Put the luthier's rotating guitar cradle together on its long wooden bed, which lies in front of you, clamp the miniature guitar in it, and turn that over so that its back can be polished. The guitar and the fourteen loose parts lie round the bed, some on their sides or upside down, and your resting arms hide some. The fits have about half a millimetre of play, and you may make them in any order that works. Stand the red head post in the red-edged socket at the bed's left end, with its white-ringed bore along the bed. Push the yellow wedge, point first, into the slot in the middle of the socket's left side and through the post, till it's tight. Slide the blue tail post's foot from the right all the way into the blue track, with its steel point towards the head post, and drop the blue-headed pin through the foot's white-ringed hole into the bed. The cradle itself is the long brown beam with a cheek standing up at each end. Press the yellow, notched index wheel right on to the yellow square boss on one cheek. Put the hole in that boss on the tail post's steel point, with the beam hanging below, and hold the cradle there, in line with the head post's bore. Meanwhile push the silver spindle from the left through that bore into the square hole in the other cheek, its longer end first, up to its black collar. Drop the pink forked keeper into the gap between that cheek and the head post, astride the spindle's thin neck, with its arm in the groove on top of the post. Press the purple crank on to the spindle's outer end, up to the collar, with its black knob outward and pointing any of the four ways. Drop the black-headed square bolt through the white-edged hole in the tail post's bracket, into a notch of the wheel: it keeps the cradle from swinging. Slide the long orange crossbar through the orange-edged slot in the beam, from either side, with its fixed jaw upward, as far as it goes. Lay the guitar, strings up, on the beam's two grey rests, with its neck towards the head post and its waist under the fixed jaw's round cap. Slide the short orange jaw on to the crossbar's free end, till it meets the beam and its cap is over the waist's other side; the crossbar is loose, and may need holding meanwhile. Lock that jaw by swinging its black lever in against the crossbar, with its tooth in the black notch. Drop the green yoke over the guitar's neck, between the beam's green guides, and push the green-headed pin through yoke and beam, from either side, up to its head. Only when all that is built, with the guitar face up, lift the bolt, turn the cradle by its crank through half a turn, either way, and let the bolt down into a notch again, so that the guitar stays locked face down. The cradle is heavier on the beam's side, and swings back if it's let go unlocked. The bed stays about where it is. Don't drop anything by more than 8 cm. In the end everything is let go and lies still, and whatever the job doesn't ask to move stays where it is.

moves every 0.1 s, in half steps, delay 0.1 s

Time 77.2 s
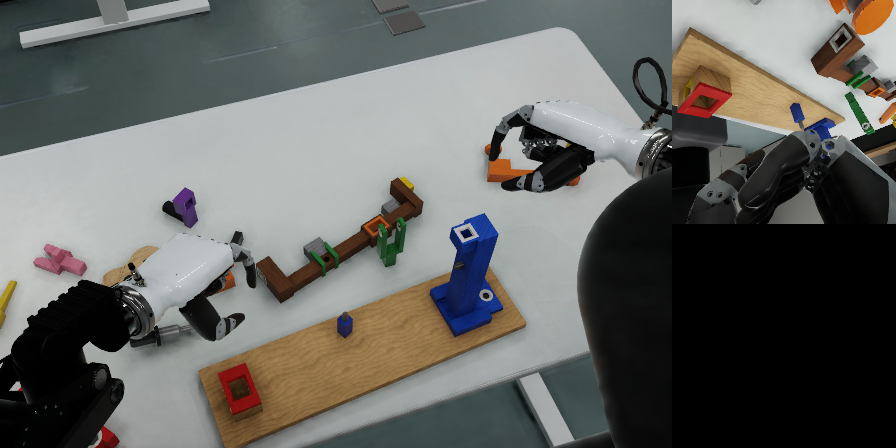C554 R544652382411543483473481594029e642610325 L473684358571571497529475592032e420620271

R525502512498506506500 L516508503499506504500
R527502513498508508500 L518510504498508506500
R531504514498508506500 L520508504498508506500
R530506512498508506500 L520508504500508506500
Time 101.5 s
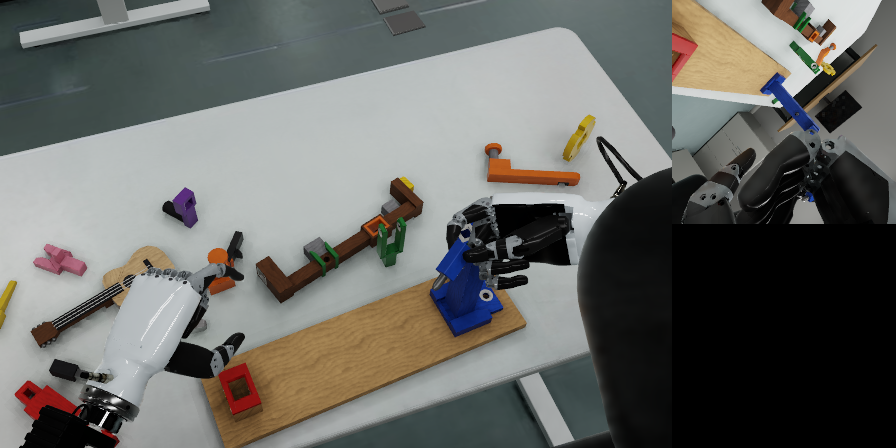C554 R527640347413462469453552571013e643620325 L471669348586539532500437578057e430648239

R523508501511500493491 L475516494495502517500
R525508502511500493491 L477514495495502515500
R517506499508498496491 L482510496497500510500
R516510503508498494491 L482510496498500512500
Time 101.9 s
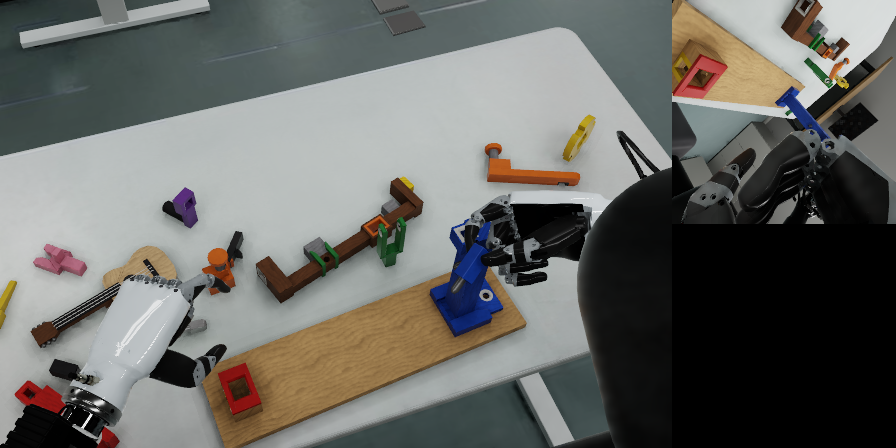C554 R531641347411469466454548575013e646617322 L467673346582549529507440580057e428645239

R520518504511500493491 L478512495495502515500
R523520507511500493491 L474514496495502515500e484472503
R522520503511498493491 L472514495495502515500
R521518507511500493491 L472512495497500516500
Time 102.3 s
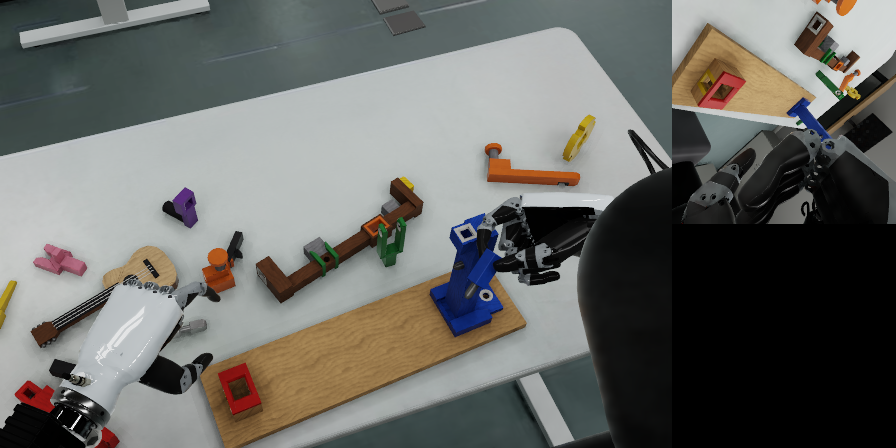C554 R535644347411476462455544578013e647615320 L463676345578557527513444582057e426642239

R515512505506500495491 L484506497499500510500
R513514506506500495491 L486506498497500510500
R514520509508498494491 L480510496496502511500
R518524510508498494491 L478510495496502513500
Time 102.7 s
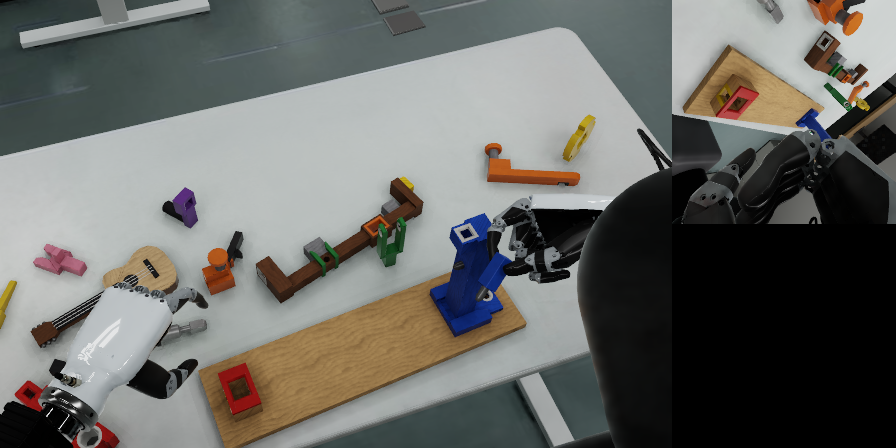C554 R537647348410482460456541580013e648615318 L459678345573564525518447583057e424639239

R517524512508500494491 L478512495496502513500
R517524512509500492491 L480510496496502511500
R518524510509498492491 L480510496496500511500
R513516506506500495491 L486506498497500510500
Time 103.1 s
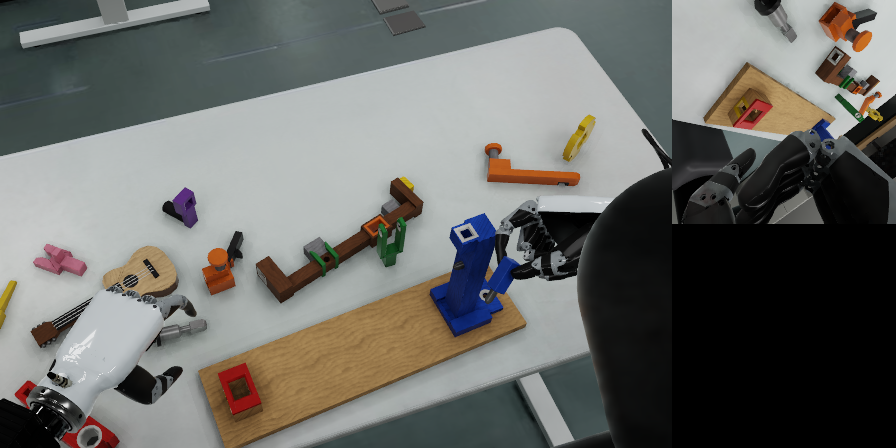C554 R541651350410489458457537582013e649614317 L455681344568570523523451584057e423637239

R513516511506502495491 L486506498497502510500e492480506
R517518514508500496491 L484508497497502510500e492480506
R518520516508500494491 L475504498498500512500
R519520514506502494491 L478508497496502511500
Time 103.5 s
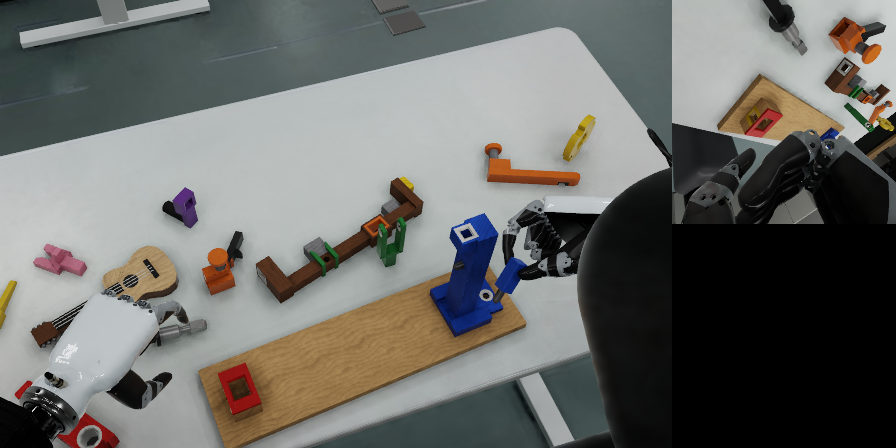C554 R543655352410494457458534584013e649614317 L452683343563575521526454585057e422634240

R519520514506502494491 L480510496496502511500
R520520517506502494491 L480508496496500511500
R520520517508500494491 L480508496496500511500
R512512510506500495491 L488504498498502508500
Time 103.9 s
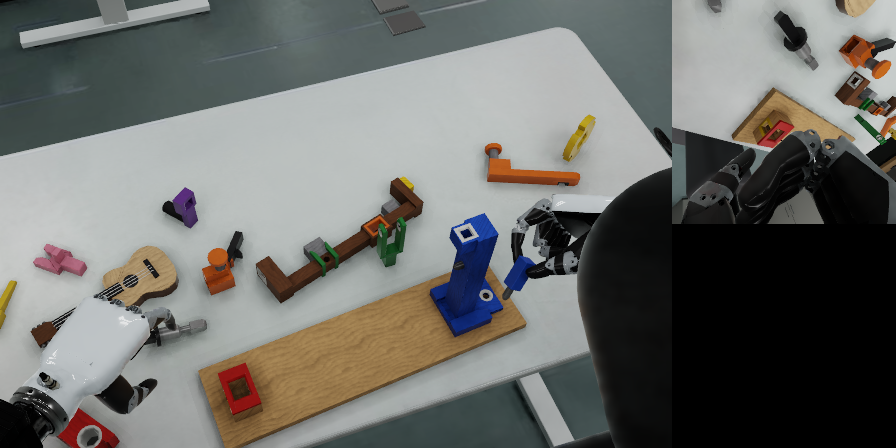C554 R547659355409501458460531586013e650614316 L448686342557580518530459586057e421632240

R512512510504502495491 L486504498498502508500
R512516514506500494491 L480508496496502511500
R515520519508502494491 L477510495496502511500
R514520517508500494491 L477508495496502511500
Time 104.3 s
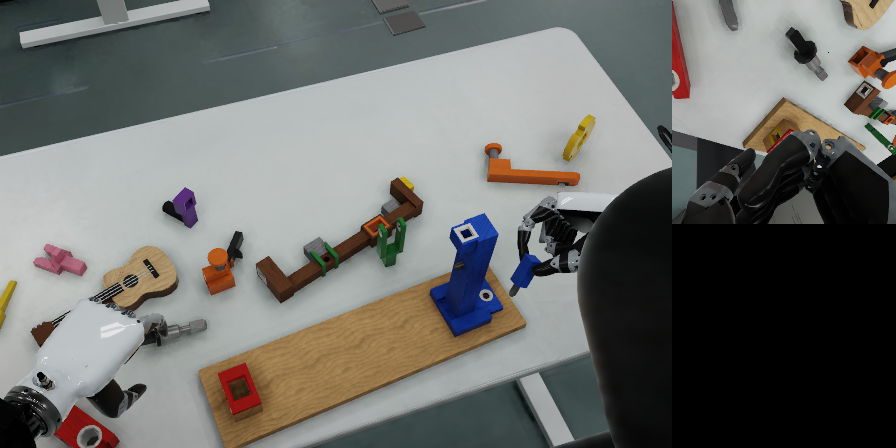C554 R549662358409507458461527588013e650614316 L445688341551584515534463586057e421631240

R515520518507500492491 L477508495498502514500
R515520518507500492491 L477508495498502514500
R510516514506500495491 L480506496497500510500
R505516512506500495491 L479504493497502510500e494480506
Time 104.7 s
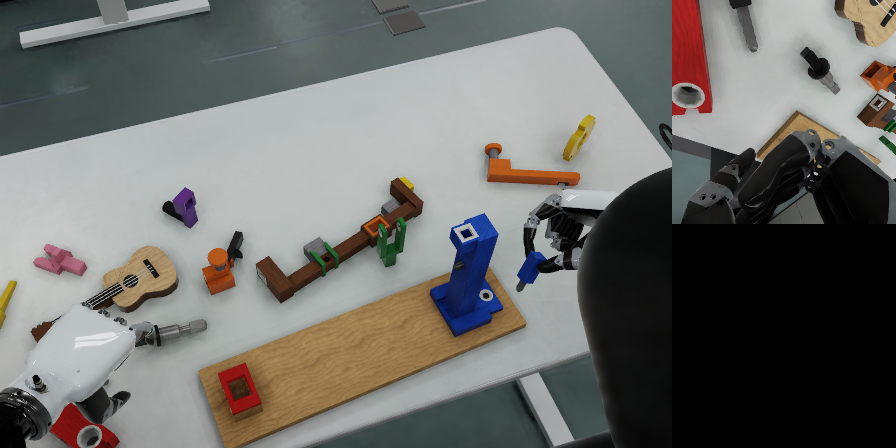C554 R552665361410513459463525589013e649615317 L441690340545588513538468587057e420629241

R504522514509500492491 L473506492496504513500e494476506
R503524516509498490491 L466500495495502515500
R503524516509498492491 L471504493496502513500
R501522515509498492491 L471506491496504513500
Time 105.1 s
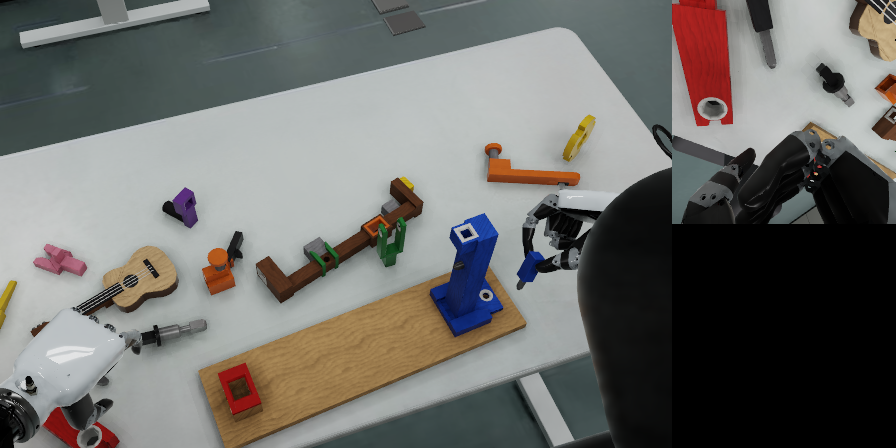C554 R553670364412522459463520591013e648616318 L436692338537593509542475587057e419626242

R500516513506498494491 L479504493496502511500
R498516512508498494491 L478502495494502511500
R496522513509496492491 L477504493494504511500
R496524513509496492491 L471502493496504513500
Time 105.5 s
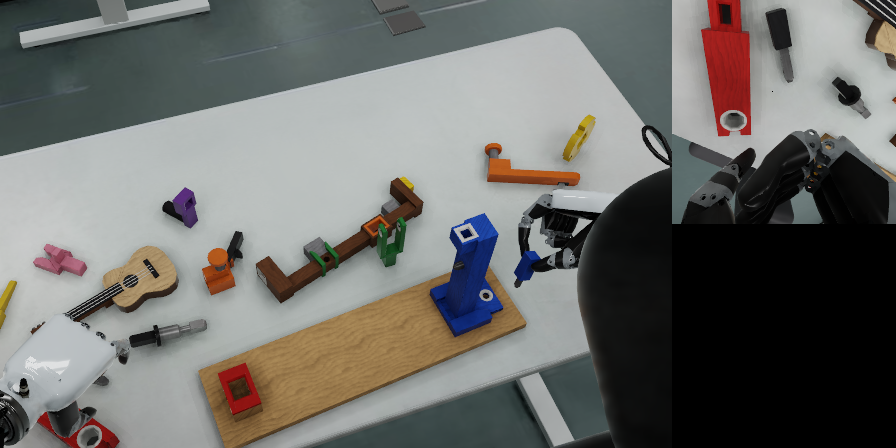C554 R553674367414528459462517591013e647618320 L432694336531595505545481587057e419625242

R494522513509496492491 L471504491493504515500
R494522513509496492491 L471504491493504515500e495476509
R495516509506498494491 L478500495497502510500e495476509
R495514509506498495491 L477496501501502509500
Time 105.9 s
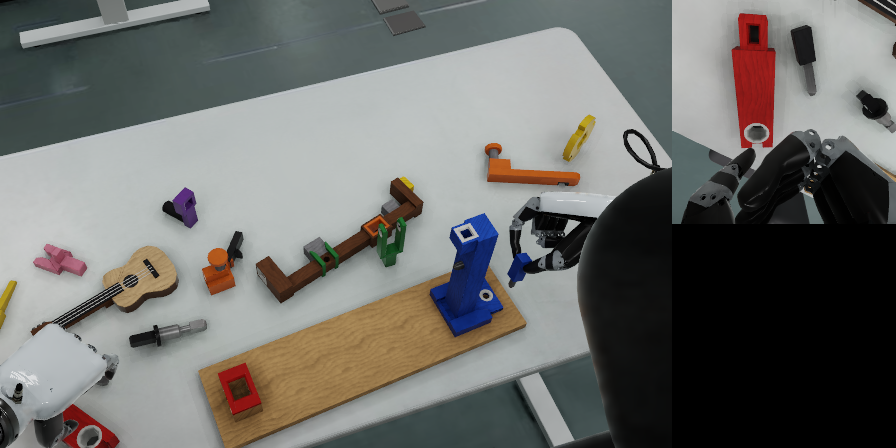C554 R552678369417536458460514591013e645620322 L427696333522597499549489586057e418622243

R494518511508496494491 L478508495499504510500
R494520511508496494491 L480516490496504511500
R494520511506498494491 L482516492497504510500
R494520511506498494491 L483516493498504508500
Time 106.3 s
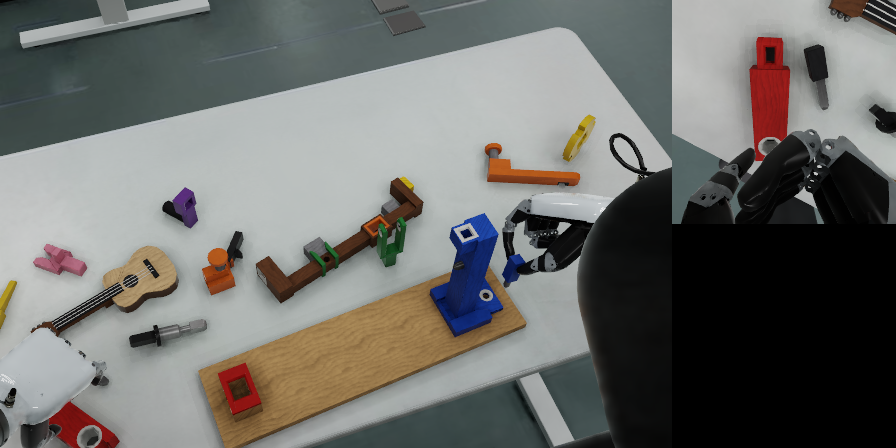C554 R551682371420542458459511590013e643622324 L422698332515599498552494585057e418621244

R493518508506498494491 L485516493498504508500e496490511
R493516508506498494491 L487514494498504508500e496486513
R494516506506498495491 L485492508502502507500
R496516507505498497491 L492492506
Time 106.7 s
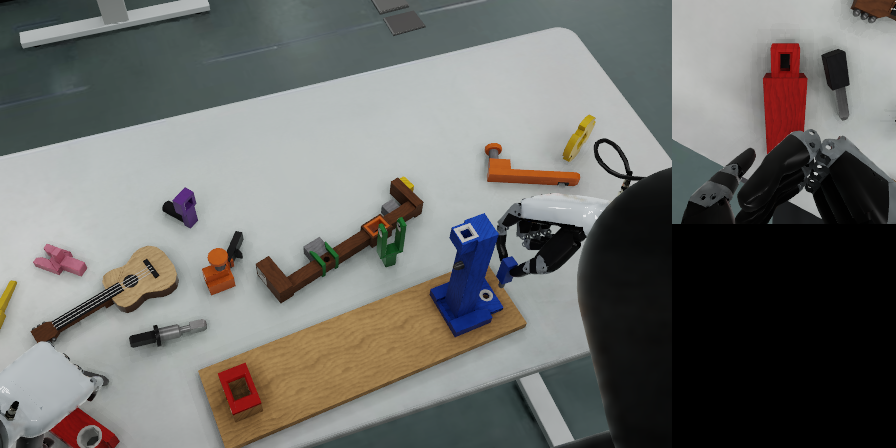C554 R550686372422548459457508590013e641624326 L420702330510599495555499584057e418620245

R496518505503500497491 L497496501
R497516503503500497491 L497498501
R497514501 L497498501
R497514503503500497491 Le498486508
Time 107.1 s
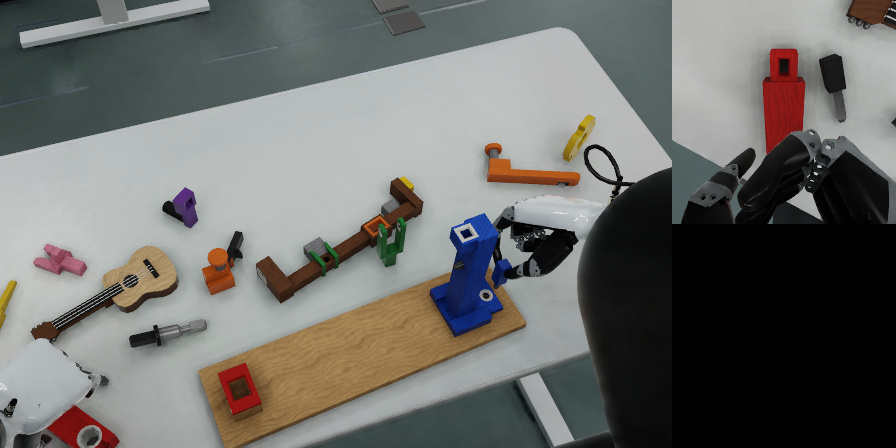C554 R549689373424551460457506590013e640626327 L420702330509599495555499584057e418620246

R497514503 Le498484508
R497510501501500496491 L494486511
R499510502
R497510501503500499491 L500506494
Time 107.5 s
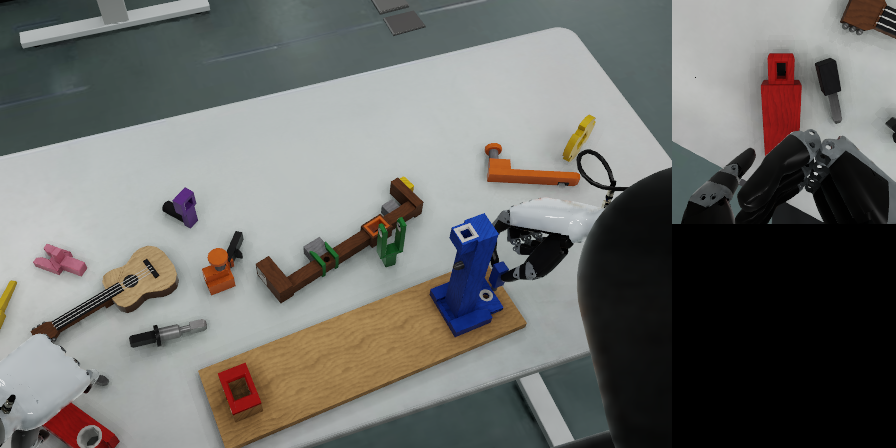C554 R548691374425553461457506590013e639627328 L419701331509600496555498584057e417618246

R497510503 L501504496
R499512502501500498491
R499512504503500497491
R499510504
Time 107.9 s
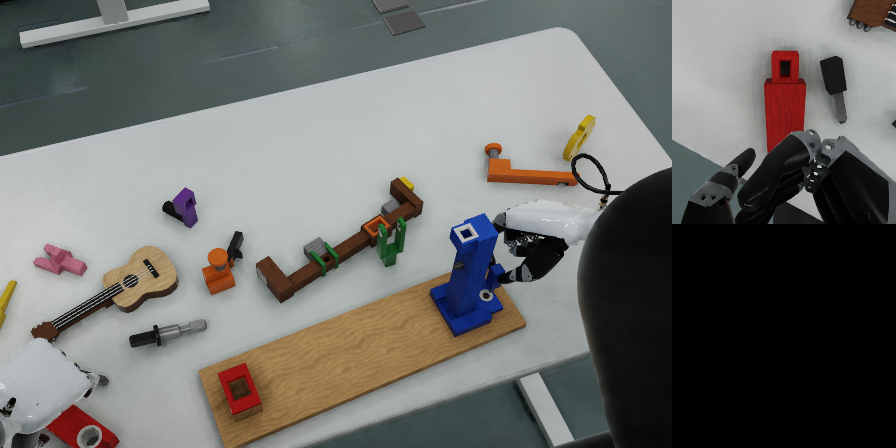C554 R548693374426555462457504590013e638628329 L419701330509599495555499584057e417618247

R497510501501500498491 Le498488508
R499512502501500496491 Le498488508
R499510502 L497488510
R499504502
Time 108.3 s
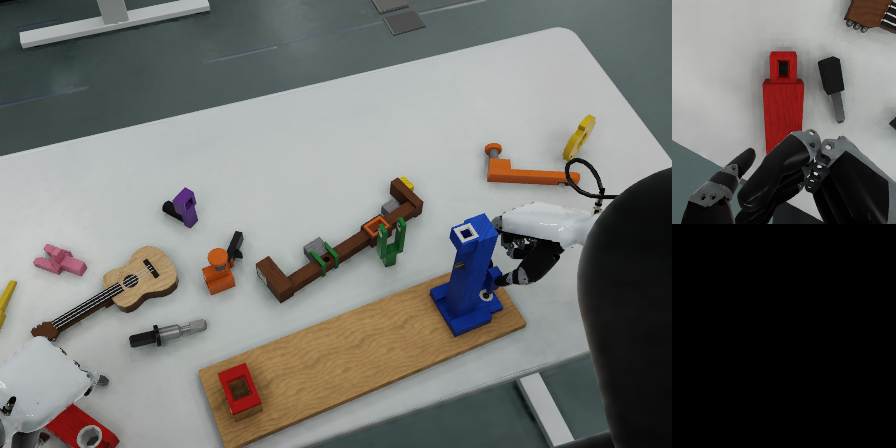C554 R547695374427557462456504590013e637629329 L419701331509600496555499584057e417617247

L501508492
L499504496
hold
hold
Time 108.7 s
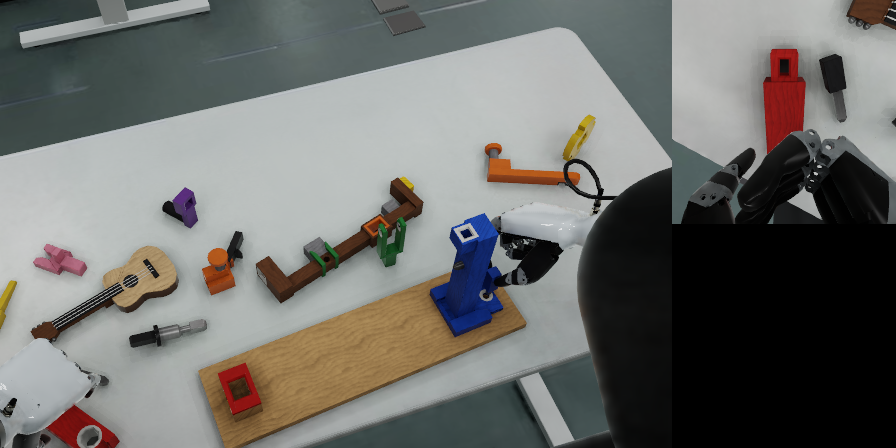C554 R547695374427557462456504590013e637629329 L420701330509599495555499584057e417617247

hold
hold
R497502501506498500491
R497504501511498499491
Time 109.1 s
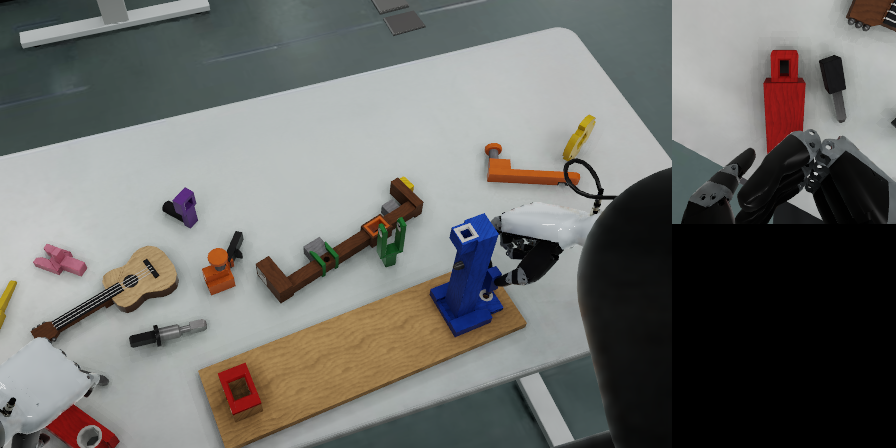C554 R547695375427558463456502590013e637629329 L419701330509599495555499584057e417616248

R499508497
R499510496
R499510497
R499510497
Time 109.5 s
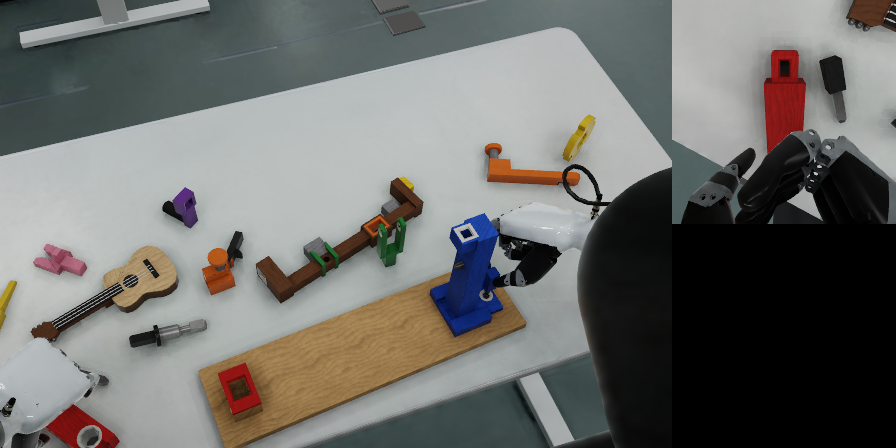C554 R547697375427559464456500590013e637630329 L419701330509599495555499584057e417616248

R501510498
R501510498
R501512498
R501516498
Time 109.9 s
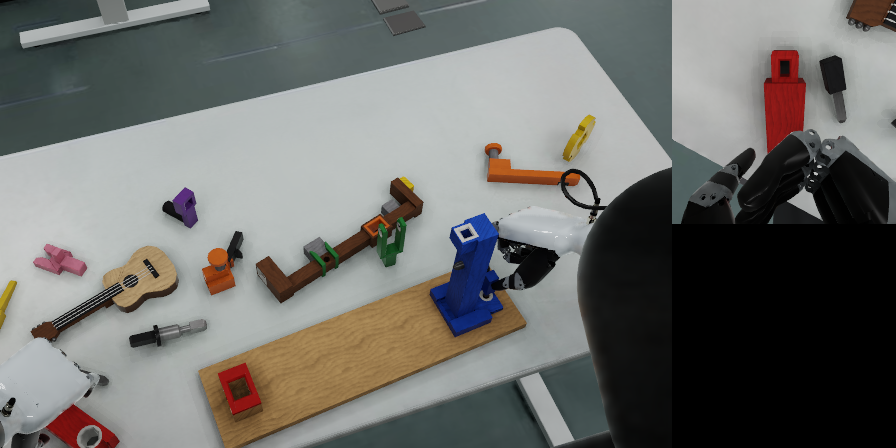C554 R547698375427559464456500590013e636631329 L419701330509599495555499584057e417616248

R500518500
R500500500500500500491
R500500500
hold
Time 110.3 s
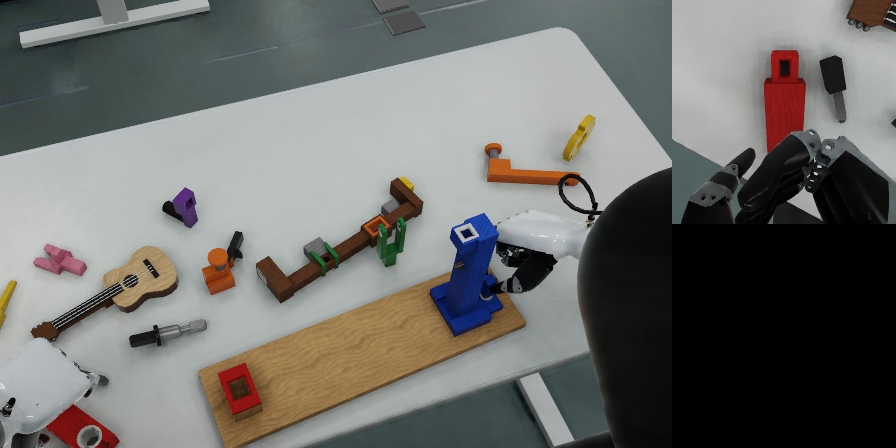C554 R546700375427559464456500590013e636632329 L419701330509599495555499584057e417616248

R502504501
R500502500
hold
R501506498
R500510500
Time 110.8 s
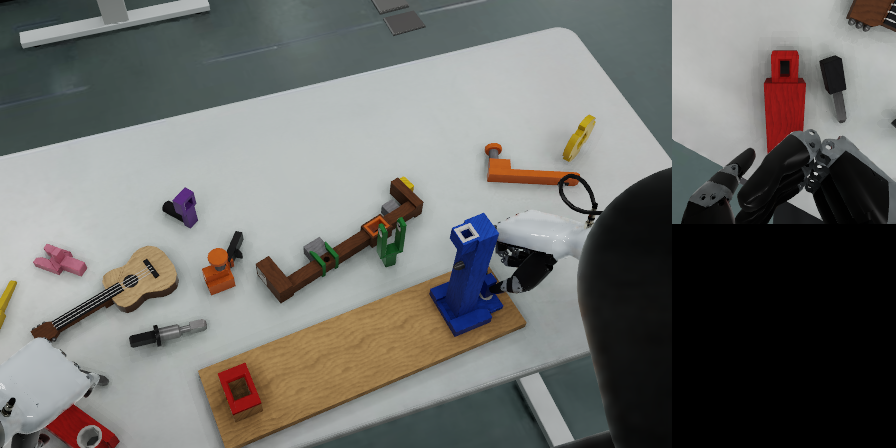C554 R546700375427558464455499590013e636632329 L419701330509599495555499584057e417616248

R502508501
hold
hold
hold
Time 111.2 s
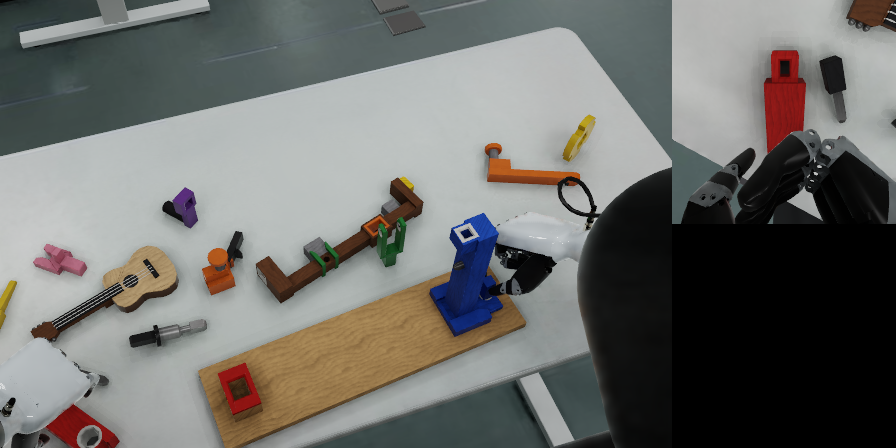C554 R546701375427558464455499589013e635632329 L419701330509599495555499584057e417617248

R502502501499500497523 L500504500
R502502501499500497523 L502508501
R500502500500502500514 L504512499
L504514499
L504514499
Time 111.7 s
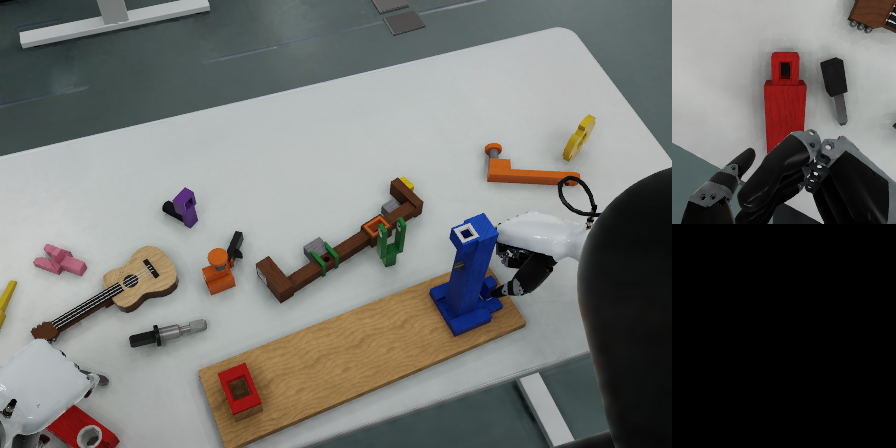C554 R547701375427559465456500590026e635632329 L419702330509600496554499584057e417617248

L504512499
L505508497
L504510499
L504512499
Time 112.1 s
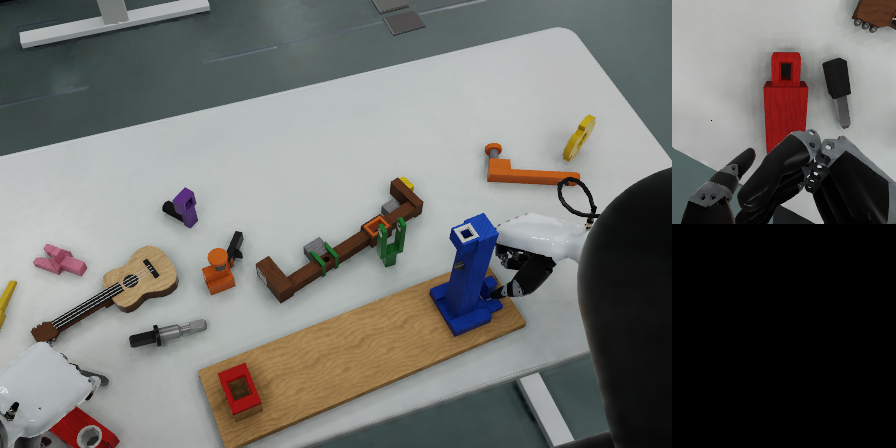C554 R547701375427559465456500590026e635633329 L419704330509600496554499584057e417618248

L504514499e499498510
L505512497e499498510
L503500511
L503508505
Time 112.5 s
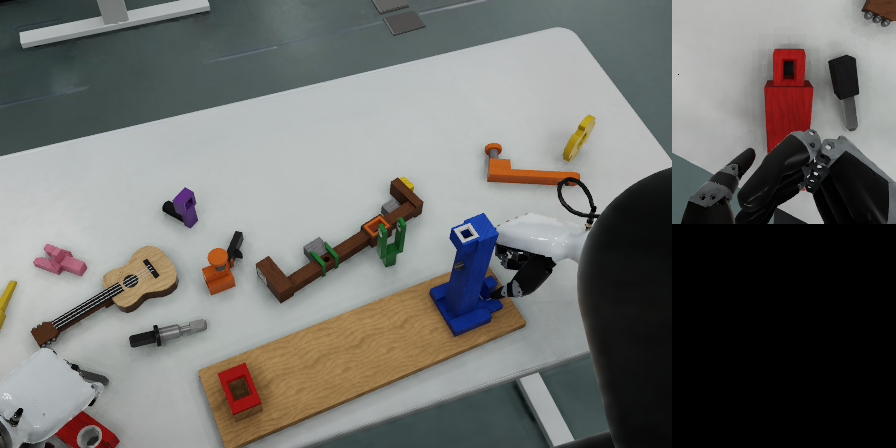C554 R547701375427559465456500590026e635633329 L419706330509599495554499584057e417618249

L504508501
L504510499
L504512499
L507514498
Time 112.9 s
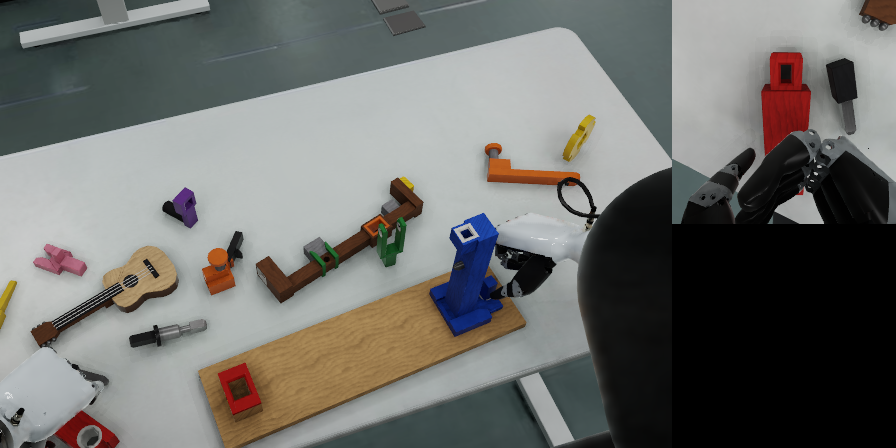C554 R547701375427559465456500590026e635633329 L419707330509600496554499584058e417619250

L507512498
L505512497
L504512499e498500512
L504510499e498496512
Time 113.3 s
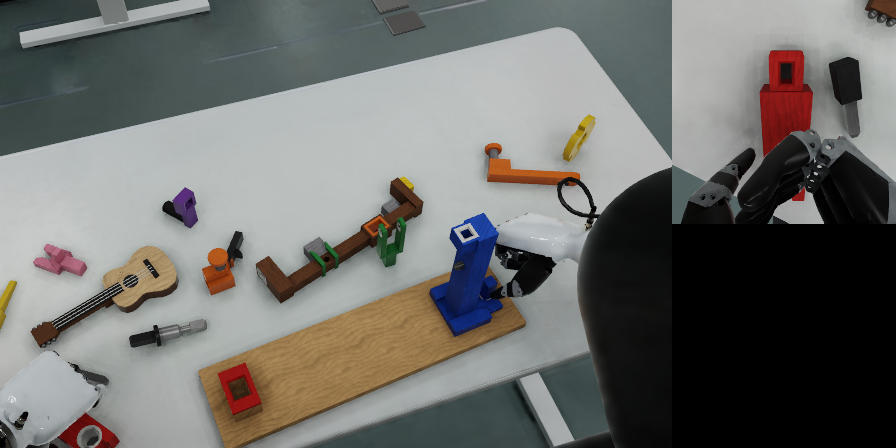C554 R547701375427559465456500590026e635633329 L419710329509599495554500584058e417620250

L503496511
L502498507
L504500501
L504502501
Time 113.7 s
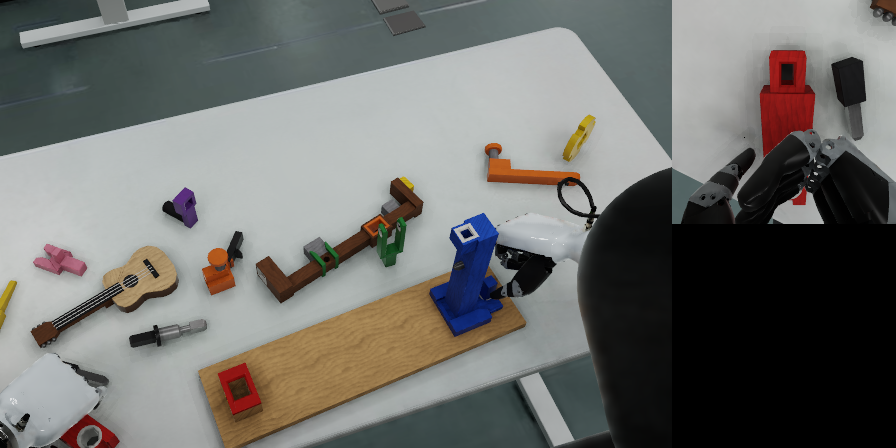C554 R547701375427559465456500590027e635633329 L419710330509600495554499584058e417620252

L504502501
hold
hold
hold
L500500500500500500460
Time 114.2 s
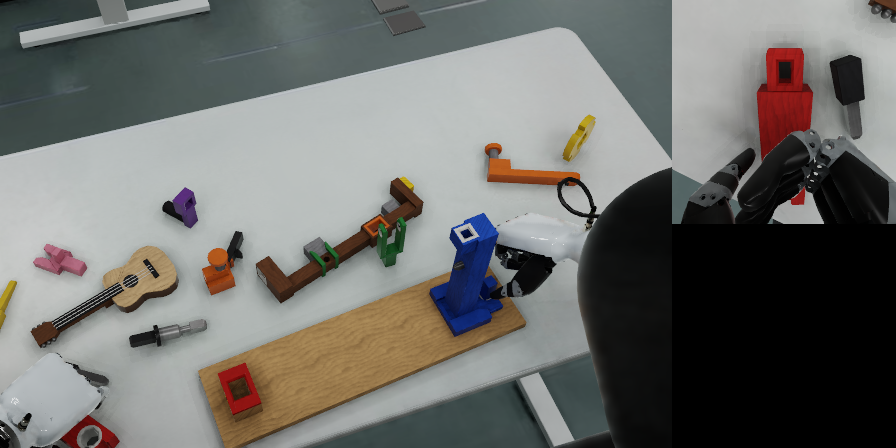C554 R547701375427559465456500590027e635633329 L420710330509599495555499584058e417620252

L500500500500500500460
L500500500500500500466
L500500500500500500468
L500500500500500500468
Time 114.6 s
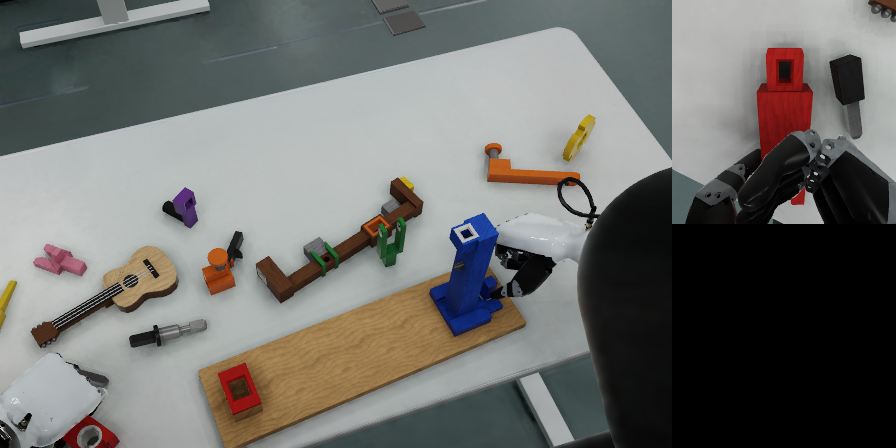C554 R547701375427559465456500590027e636632329 L420710330509599495555499584037e417620252

L500500500500500500468
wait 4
R515482507501502503500 L511484499500494487490
R529464515502506507500 L523466499497488476490
R531464520503512509500 L520472496496488480490
R524476516503514511500 L516486495497490484490
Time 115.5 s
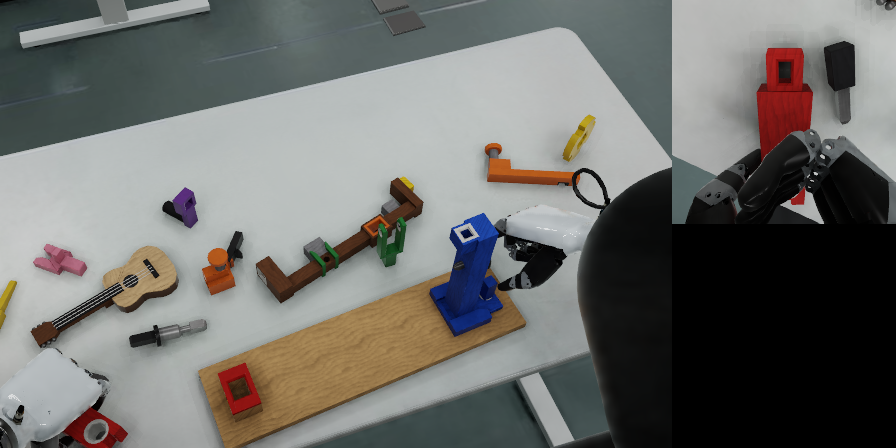C554 R549697376424556467459497591027e638630328 L423707330520598495549494587037e417619251

R520480510503512511500 L518492495499492483490
R518482510503512509500 L516492495499492485490
R518482510503510509500 L514492496497494489490
R520482510501508509500 L511492497497494489490
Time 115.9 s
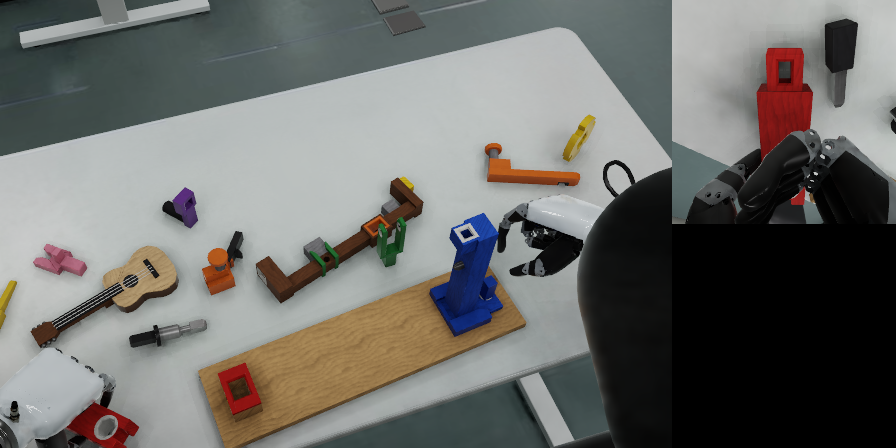C554 R553692379417550475467492594027e641629325 L427705330532595495543490590037e417618250

R524482512502508507500 L511494497499494489490
R524480512502508507500 L512494495499494491490
R522480511501508509500 L514492496499494489490
R522480511502508507500 L511492497499494489490
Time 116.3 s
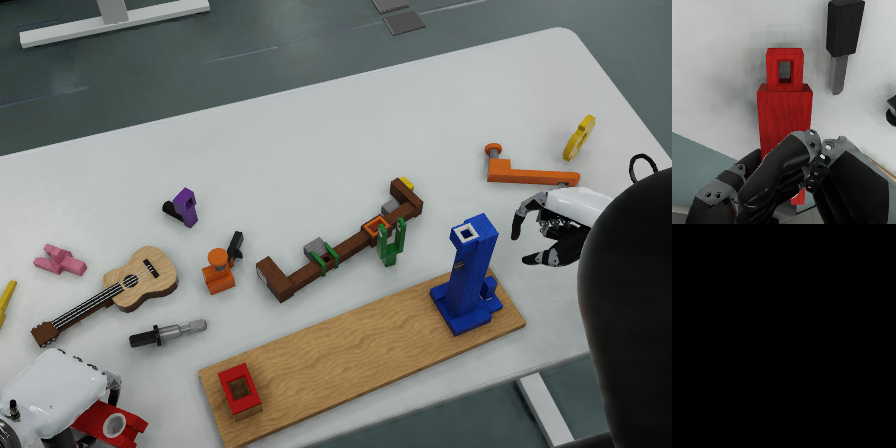C554 R557687381412544482474489596027e644627322 L431703330541591496537487592037e417618249

R517488507501504504500 L507496498498496493490
R517488507501504504500 L507494498500496494490
R522486511503506505500 L511490499501496492490
R524482512502508507500 L511490497499496491490
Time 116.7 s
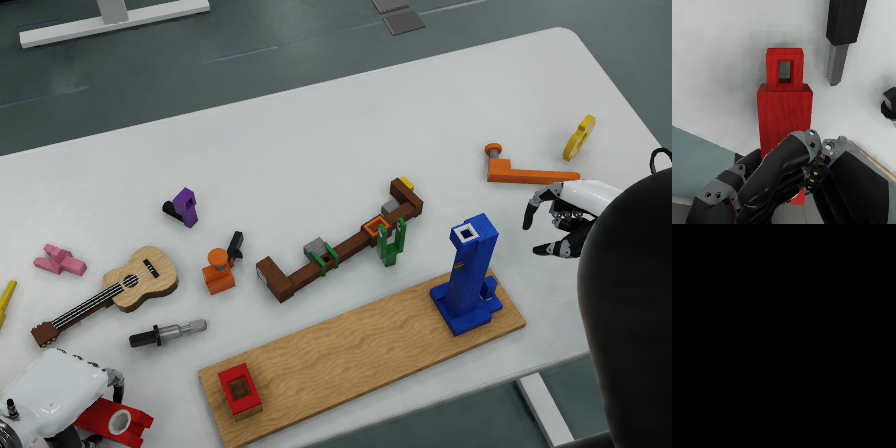C554 R560685383410541484478488597027e646626320 L432702330545589497534485593037e417617249

R524482510500508506500 L511490497499496491490
R524484510501506504500 L511488497499496491490
R524482510502506507500 L512488495499494491490
R524482512502506507500 L511490497499494491490
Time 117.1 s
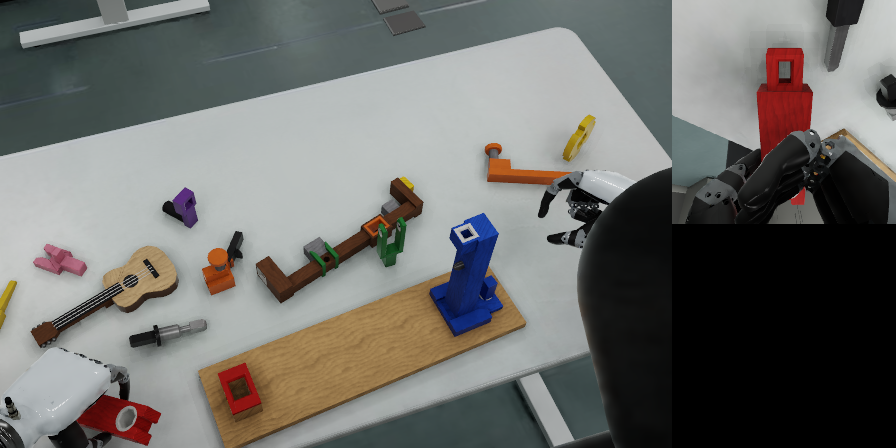C554 R564681385407536489483486598027e648624318 L435700330552586498530484594037e417617248

R520490509 L505494497
R520490510501506503500 L507492498499498496490
R522486511502508507500 L511490499499496491490
R524482510501508509500 L513488500499494489490
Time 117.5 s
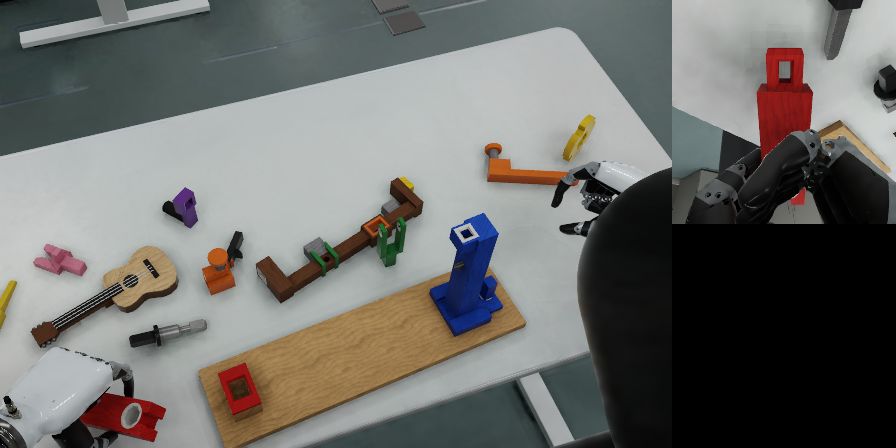C554 R568678386406532493488485598027e649623317 L437698330556583499526483595037e417616247

R524484510502508507500 L513488500499494489490
R525482512502508507500 L511490499499496491490
R524482512502506507500 L511490499499496491490
R520486510503506505500 L509490499499496491490
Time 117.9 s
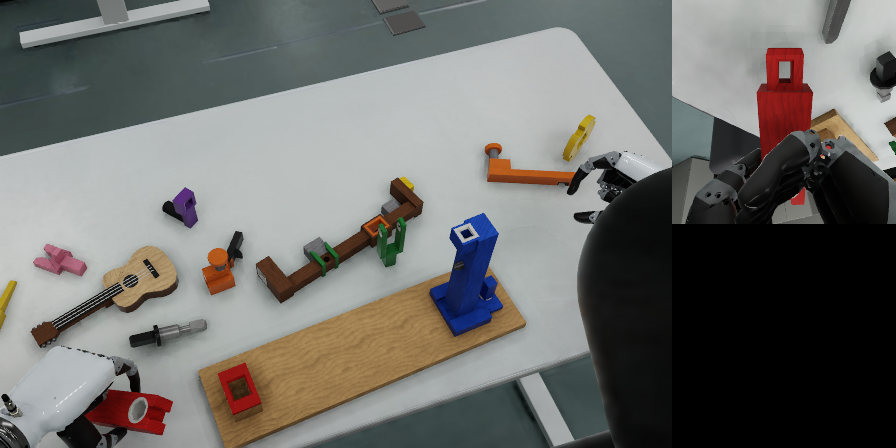C554 R572675388403526498494483598027e650621315 L440696330562578501521482596037e417616247

R520486509503506505500 L509492499499496491490
R522484509502508507500 L508492501499496491490
R524482512502508507500 L510492501499496489490
R522482509500508506500 L511492504499496489490
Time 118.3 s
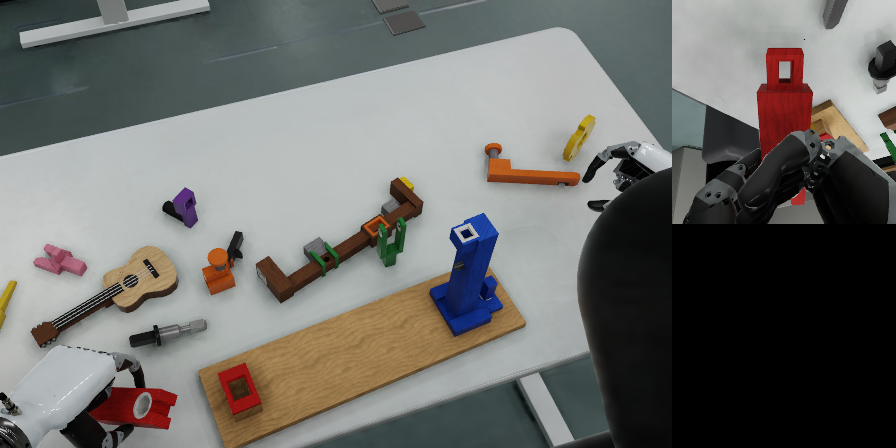C554 R576672390402521504500482598027e651620313 L442694330567574503517481597037e417616247

R524482512500508506500 L511494504499496489490
R522482509501506509500 L514492502499496489490
R518486508502506507500 L510496501501496492490
R520486509503506505500 L510496501501496492490
